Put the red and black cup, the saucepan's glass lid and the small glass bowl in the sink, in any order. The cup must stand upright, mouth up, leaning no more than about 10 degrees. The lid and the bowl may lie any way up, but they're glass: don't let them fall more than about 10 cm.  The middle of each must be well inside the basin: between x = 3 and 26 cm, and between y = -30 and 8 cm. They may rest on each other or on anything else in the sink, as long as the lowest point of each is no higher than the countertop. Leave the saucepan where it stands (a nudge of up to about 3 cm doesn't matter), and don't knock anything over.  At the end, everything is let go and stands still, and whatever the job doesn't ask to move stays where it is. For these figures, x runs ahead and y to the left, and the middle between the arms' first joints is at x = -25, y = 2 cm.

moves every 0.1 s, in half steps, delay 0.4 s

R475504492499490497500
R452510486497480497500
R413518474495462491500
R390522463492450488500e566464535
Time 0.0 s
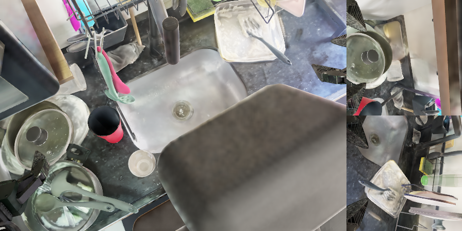C571 R592670352438559551565503575095e615646239 L410668287482557580597499522095e472659184

R374524454492446488500e570464550
R377528451495446487500
R375528446498450490500
R378526445501452492500
R379526437504454495500
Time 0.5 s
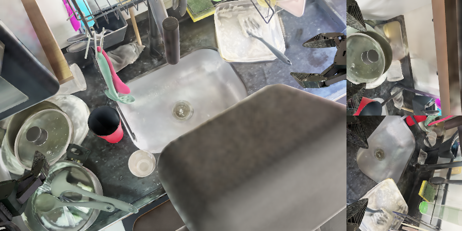C571 R573673347430564531542503590095e622643244 L410668287482557580597499522095e472659184

R382526436505458498500
R385526429507460499500
R386526427511462500500
R391526420511464500495
R392526417508466501495
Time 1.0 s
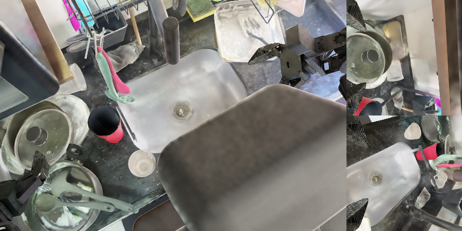C571 R543681332429570501502501600095e630640260 L410668287482557580597499522095e472659184

R398528413508468501486
R404530411509472499488
R412530401507478499474
R415530394504480500479
R421528390502482501466
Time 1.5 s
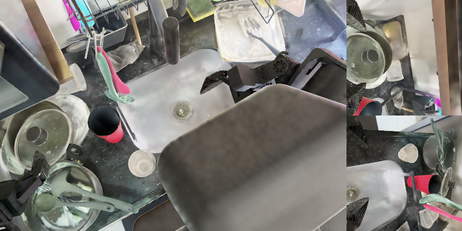C571 R518688315431571486475494597092e628642272 L410668287482557580597499522095e472659184

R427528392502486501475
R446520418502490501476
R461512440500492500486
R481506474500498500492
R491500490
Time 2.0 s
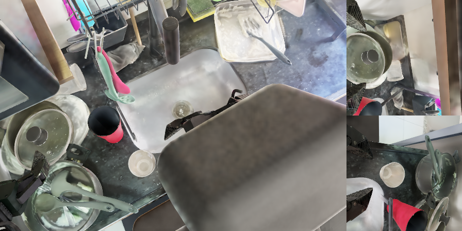C571 R497697291436574479457489590060e617650279 L410668287482557580597499522095e472659184

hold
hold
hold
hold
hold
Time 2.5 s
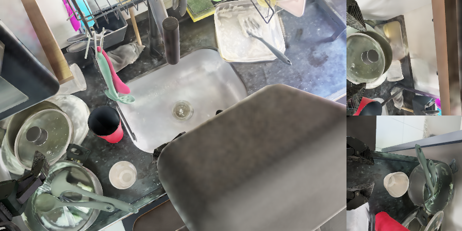C571 R489701279437574476453488587037e610655277 L410668287482557580597499522095e472659184

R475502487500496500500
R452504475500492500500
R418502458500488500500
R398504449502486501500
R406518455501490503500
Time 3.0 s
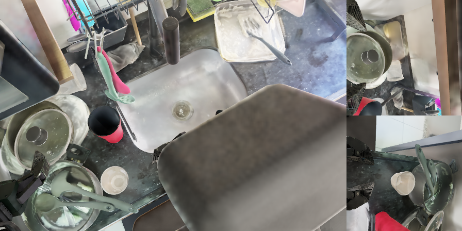C571 R489701279437574476453488587037e610655277 L410668287482557580597499522095e472659184

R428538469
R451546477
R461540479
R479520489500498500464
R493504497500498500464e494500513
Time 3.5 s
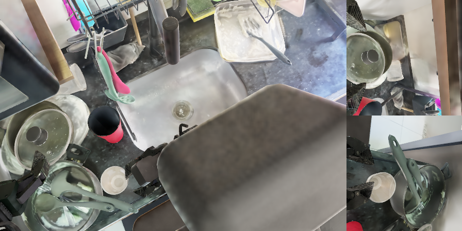C571 R469705269439574471446488583037e590661278 L410668287482557580597499522095e472659184

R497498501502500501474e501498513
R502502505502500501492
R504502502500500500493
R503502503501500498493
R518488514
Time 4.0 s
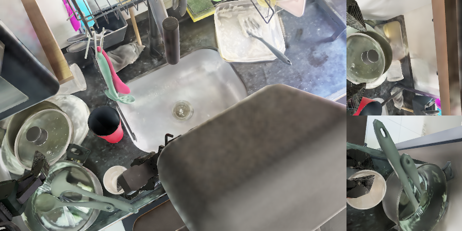C571 R462711265439573470445488583008e584662276 L410668287482557580597499522095e472659184

R533474525
R534464532
R529464530
R515478515
R504490506
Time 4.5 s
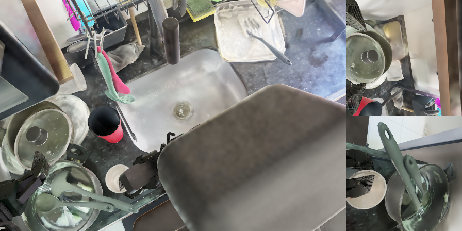C571 R465710267440574470445488583008e585662278 L410668287482557580597499522095e472659184

R500496500
R500496500
R498496499
R498496499
hold
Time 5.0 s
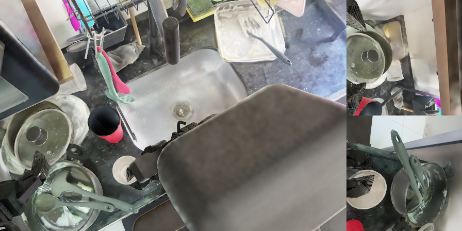C571 R470705271440574471445488583008e591661280 L410668287482557580597499522095e472659184

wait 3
R522494516500506500493
R543490532499512502493
R574492560500522500493
R594496580498530499493
R594508601499534497493
R585522611499534497493
R573530619501534498493
R570538621501534498493
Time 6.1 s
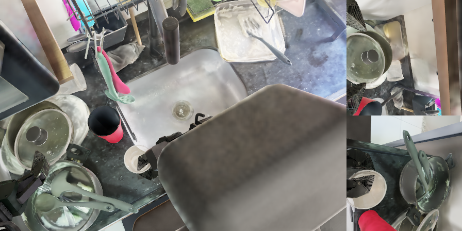C571 R479702280435573478455487589008e600658278 L410668287482557580597499522095e472659184

R564550619499536497493
R560560617499538497493
R552570612498538499493
R549578608498538499493
R546584605498538499493
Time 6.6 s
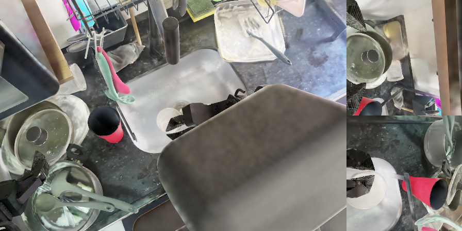C571 R497708310432573499484487598008e614653272 L410668287482557580597499522095e472659184

R540584604498538499493
R538580610500532500493
R535576611500528500493
R532564603500516500493
R524552591
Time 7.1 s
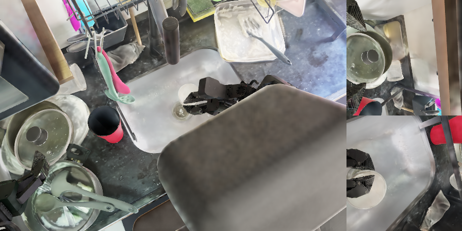C571 R511727338436574521518488598008e610655268 L410668287482557580597499522095e472659184

R515542556
R507536525
R497520503500500500529
R496506498500500500529
R498502499500500500524
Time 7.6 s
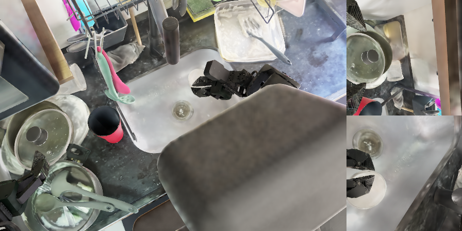C571 R518743360439574530532489594008e601659276 L410668287482557580597499522095e472659184

R499502497500500500510
R497502497
R497502497
hold
hold
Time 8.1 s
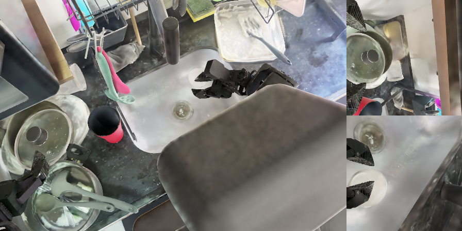C571 R519747363440574531533488594034e599659279 L410668287482557580597499522095e472659184

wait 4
R517482492 L519506506499504502500
R533462484 L541512511497508503500
R569434475498500499500 L576524520494512504500
R590414467496500498500 L599532527493516506500
R605408469493500497500 L619538532491522505492
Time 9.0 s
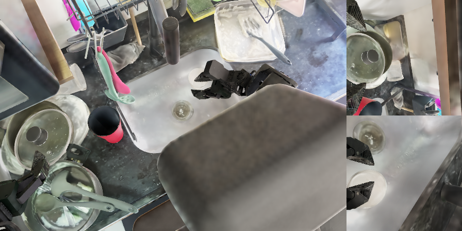C571 R519747363440573531533488594036e600658278 L410668287482557580598499522095e472659184

R606408472491500496500 L622538531491522505492e491480461
R610406478493502497500 L624536531493522506474e478484471
R609408475491502496500 L623536529491524507477
R608412472492500494500 L620534530491522505461
R604412477493500495500 L615528532493522506471
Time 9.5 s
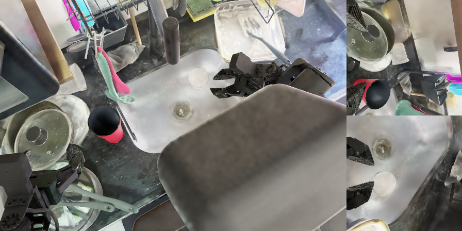C571 R536727356439575527532492594036e616651269 L430674294488560579599505511093e475656179

R582434481493502497500 L587520525494516504472
R558454488 L560512517497512503484
R529478493 L528504510499506502491
R510494498 L508502501
hold
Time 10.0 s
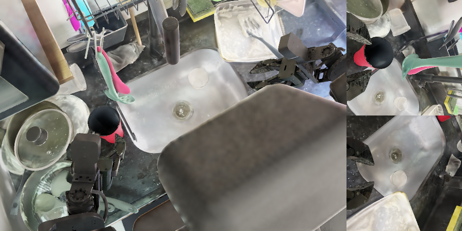C571 R559706350441577522533498595036e631639260 L456682300497565576599511494052e469655176

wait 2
L496514514
L494526528
L495536541
L497540549
L497536542
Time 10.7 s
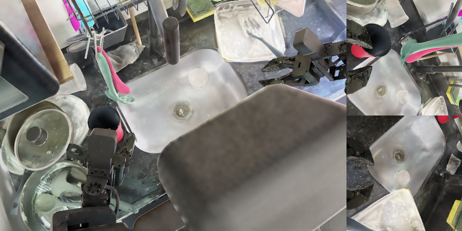C571 R566700349442578521533499594036e633636258 L463685302500567575599512489037e467656180

L498530534
L498516519500500500463
L501504507500500500463
L503498503503500499473
L501500503501500498492
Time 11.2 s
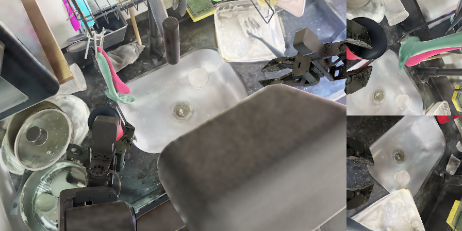C571 R566700349441578521533500594036e633636258 L462693312500567575599513489037e468659186

L500500500500500500491
L500500500500500500491
L506488487
L508474477
L528474449
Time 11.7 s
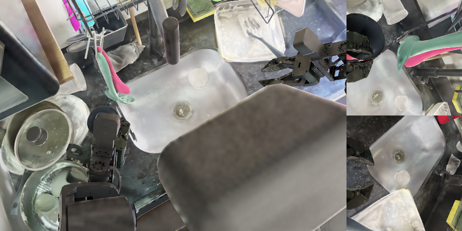C571 R566700349441578521533500594036e633636258 L462695314500566575599513489010e468659187

L548478425
L566488408
L568490407
L556494426
L540498448
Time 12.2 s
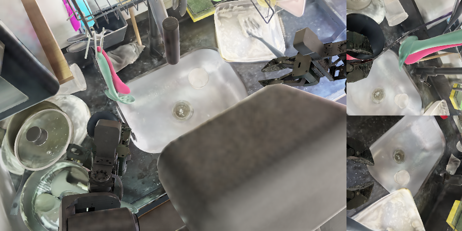C571 R566700349441578521533500594036e633636258 L465690307499566575599513490010e469657181

L517498475
L508500491
hold
hold
L527496509500510500491
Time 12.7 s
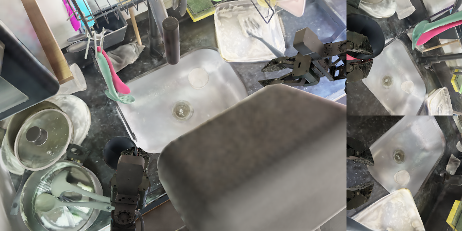C571 R566700349441578521533500594036e633636258 L476688291499566575599513489010e475645162

L552494516500520500491
L583490545503536499491
L601492563502548501491
L590498595504554502491
L576504618506554502491
L554514628507548505491e447536662
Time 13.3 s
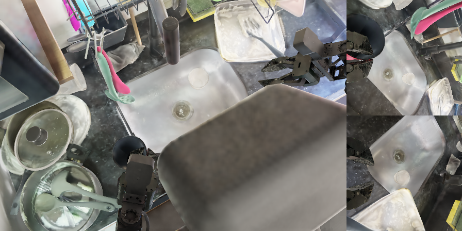C571 R566700349441578521533500594036e633636258 L485688291508567574597512479010e470647167

L556520629506546502491e464518654
L563540612503538503491
L568554599503532503491
L586574568500524500491
L585586550499514502492
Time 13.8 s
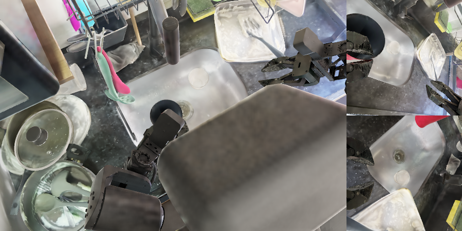C571 R566700349441578521533500594036e633636258 L507691314541566562577511437010e455660200

L590596539499510502492
L589598541500508500492
L567588542
L548576545e534490563
L521554531e511488546
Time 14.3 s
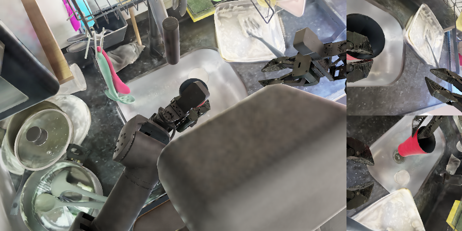C571 R566700349441578521533500594036e633636258 L527709334553566553562513422009e459661224

L503540512
L498520504501500503528
L502506501500500500528
L504496502501502498523
L502498501500502500509
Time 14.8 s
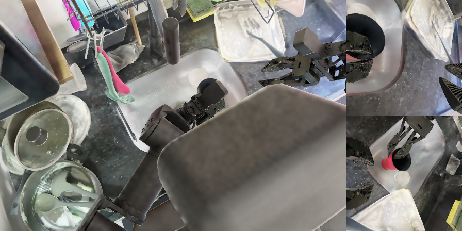C571 R566700349441578521533500594036e633636258 L540728342555566551560512421009e468661236

hold
hold
hold
hold
hold
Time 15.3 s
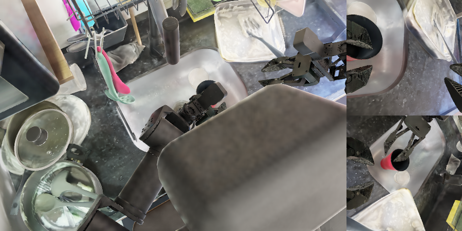C571 R566700349441578521533500594036e633636258 L540730342555566551559513420035e468661236

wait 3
L488484488
L475468476
L446450459498492499500
L425438446498486499500
L412432440496478498500e443500421
L408436441494472498500e456498420
L404436445496468498500
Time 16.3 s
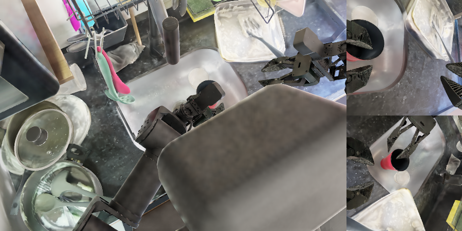C571 R566700349441578521533500594036e633636258 L536725339554567551559513421035e464661233

L403438443495464496500
L402442440496462494500
L400444439496460494500
L399446437497456492500
L398446439499454493500
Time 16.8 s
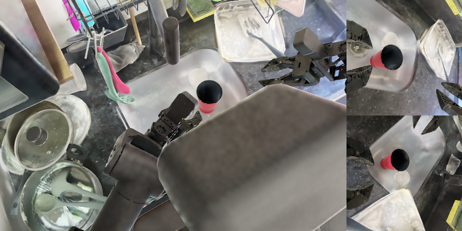C571 R566700349441578521533500594036e633636258 L515710327543569559574510434035e454661216

L396452438499454493500
L395450442499454491500
L387460445500456489505
L382466451502456490505
L376478455503458493509
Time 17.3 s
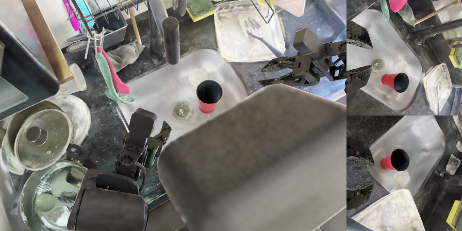C571 R566700349441578521533500594036e633636258 L487694311520568570595504469035e461660192

L376482460503462493507
L369492465503466493512
L365496475507468494510
L361502479506468496515
L362506482507470494511
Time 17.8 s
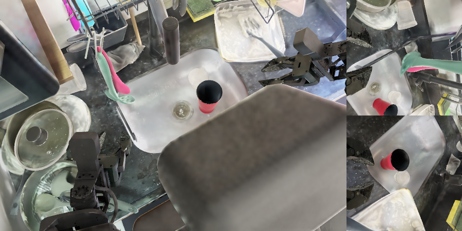C571 R566700349441578521533500594036e633636258 L458684300499566575600495506042e476657180

L367504486509474495515e477510523
L371504486508474497511e467508521
L394502483504480500510
L428500491504486500506
L465498496502492501500
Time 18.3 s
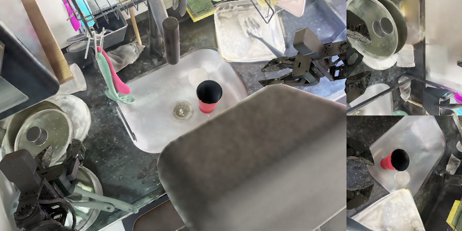C571 R566700349441578521533500594036e633636258 L426685295484562577594487530060e481659185

L489498500e491498496
Le492498492
L493500495
L496502494
L498500495
